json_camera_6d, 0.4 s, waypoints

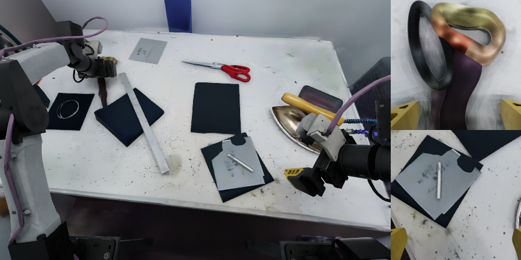R 235 57 423, -43 3 90, 61 -73 32, 94. L -367 -226 744, -1 -6 100, 100 -5 1, 71. Camera 555, -2 -48 -88
{"right": {"position": [0.235, 0.057, 0.423], "rotation": [-0.665, -0.686, -0.295, 0.610, -0.727, 0.316], "gripper": 0.094}, "left": {"position": [-0.367, -0.226, 0.744], "rotation": [-0.051, -0.997, -0.065, 0.999, -0.052, 0.010], "gripper": 0.071}}

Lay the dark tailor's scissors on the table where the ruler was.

{"right": {"position": [0.235, 0.057, 0.423], "rotation": [-0.665, -0.686, -0.294, 0.610, -0.726, 0.317], "gripper": 0.094}, "left": {"position": [-0.367, -0.223, 0.749], "rotation": [-0.054, -0.997, -0.060, 0.998, -0.055, 0.007], "gripper": 0.068}}
